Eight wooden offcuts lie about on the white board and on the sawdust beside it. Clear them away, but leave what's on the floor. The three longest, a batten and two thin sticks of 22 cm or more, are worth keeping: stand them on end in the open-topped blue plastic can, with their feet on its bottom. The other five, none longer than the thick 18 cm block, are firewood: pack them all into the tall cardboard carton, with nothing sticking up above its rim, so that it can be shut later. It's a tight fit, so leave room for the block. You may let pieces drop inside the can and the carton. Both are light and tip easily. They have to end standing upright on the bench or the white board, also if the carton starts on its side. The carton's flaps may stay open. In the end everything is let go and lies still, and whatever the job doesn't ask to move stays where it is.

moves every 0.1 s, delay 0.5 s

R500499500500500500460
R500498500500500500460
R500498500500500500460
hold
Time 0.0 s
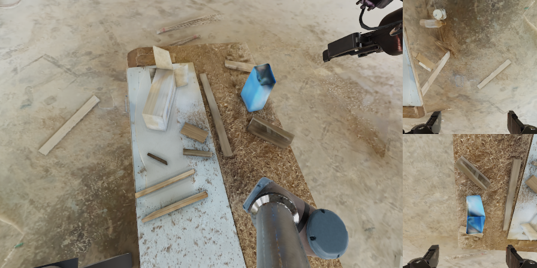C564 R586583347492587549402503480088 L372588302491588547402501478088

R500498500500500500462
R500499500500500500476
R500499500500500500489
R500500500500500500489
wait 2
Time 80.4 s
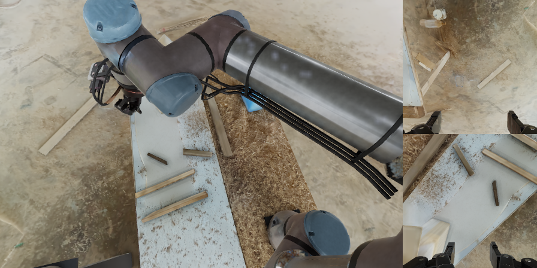C564 R468629335497598519442514420050 L372588302491588547402501478088

hold
hold
hold
hold
hold
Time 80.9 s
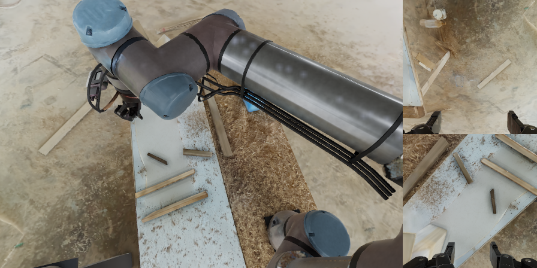C564 R469629332501598517444515418050 L372588302491588547402501478088

hold
R506516499497497494500
R523553493490489479500
R546595484479477460500
R569624474469466444500
R561604476472471452500
R566596474468468450500
R556571478472473460500
R541549484479480471500
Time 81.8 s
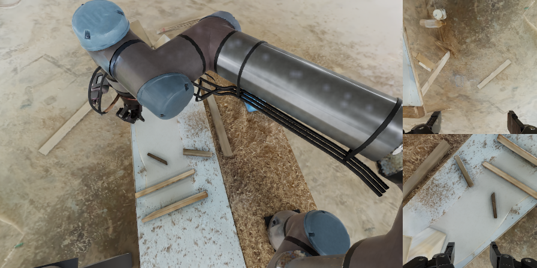C564 R470634331507599514448516416050 L372588302491588547402501478088

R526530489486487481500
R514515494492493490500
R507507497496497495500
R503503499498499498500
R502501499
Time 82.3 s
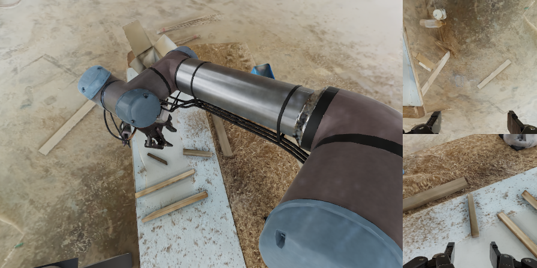C564 R489665325554584497483507402050 L372588302491588547402501478088

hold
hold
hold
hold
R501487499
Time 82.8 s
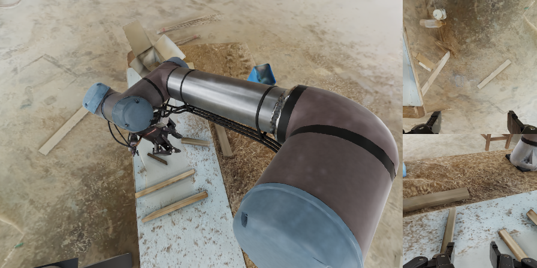C564 R494670323564577495492500400050 L372588302491588547402501478088

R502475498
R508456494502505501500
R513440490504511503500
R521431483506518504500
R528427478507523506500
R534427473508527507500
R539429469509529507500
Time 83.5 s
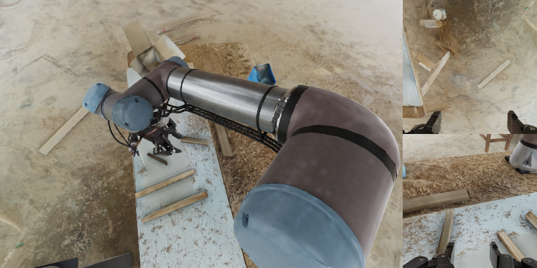C564 R494669322564576494492499400050 L372588302491588547402501478088

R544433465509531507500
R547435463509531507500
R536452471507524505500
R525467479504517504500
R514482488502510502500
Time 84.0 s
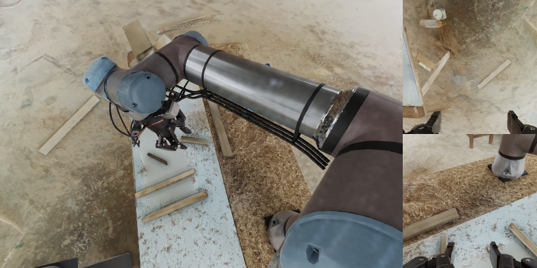C564 R501649317559580488474504403050 L372588302491588547402501478088

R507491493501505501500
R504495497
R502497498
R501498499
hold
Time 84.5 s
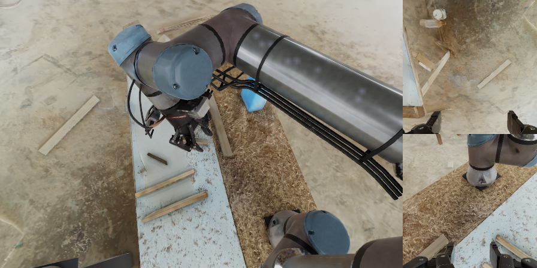C564 R512633309550584479450509414050 L372588302491588547402501478088

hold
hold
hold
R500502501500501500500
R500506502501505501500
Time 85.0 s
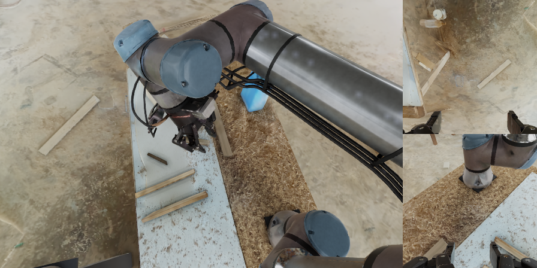C564 R514631307548585478446509416050 L372588302491588547402501478088

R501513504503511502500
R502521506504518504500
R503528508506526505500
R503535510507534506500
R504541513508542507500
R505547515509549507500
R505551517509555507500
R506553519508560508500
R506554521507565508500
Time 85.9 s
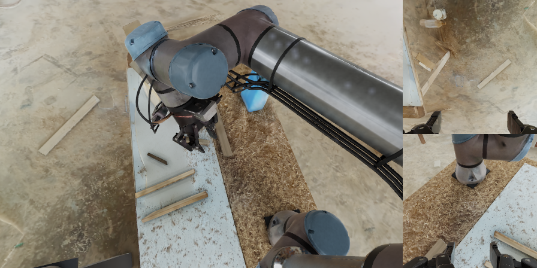C564 R514635309543587474435510425050 L372588302491588547402501478088

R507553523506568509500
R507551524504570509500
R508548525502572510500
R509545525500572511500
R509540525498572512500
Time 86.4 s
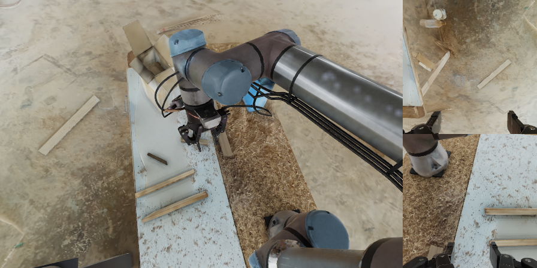C564 R516649313520592466406509467050 L372588302491588547402501478088

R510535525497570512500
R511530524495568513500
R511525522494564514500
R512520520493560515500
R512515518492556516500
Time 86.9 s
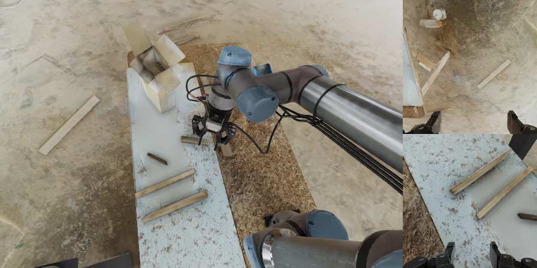C564 R518664320486594468408499539050 L372588302491588547402501478088

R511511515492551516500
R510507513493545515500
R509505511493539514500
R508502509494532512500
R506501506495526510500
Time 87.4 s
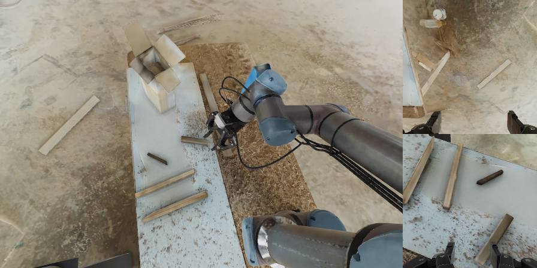C564 R520673327456588484455493589050 L372588302491588547402501478088

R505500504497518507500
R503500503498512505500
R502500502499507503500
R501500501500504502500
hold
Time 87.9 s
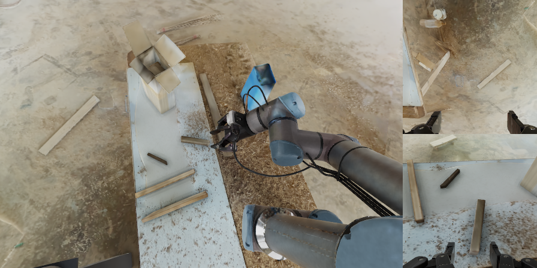C564 R523676331440580502499497600050 L372588302491588547402501478088

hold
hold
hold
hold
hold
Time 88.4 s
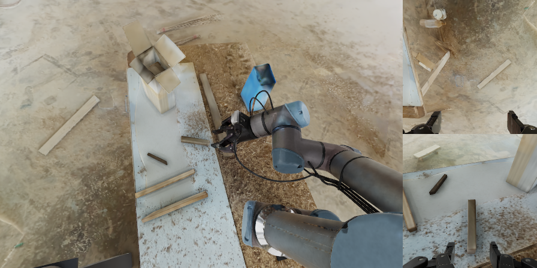C564 R524676332436577508512500599050 L372588302491588547402501478088

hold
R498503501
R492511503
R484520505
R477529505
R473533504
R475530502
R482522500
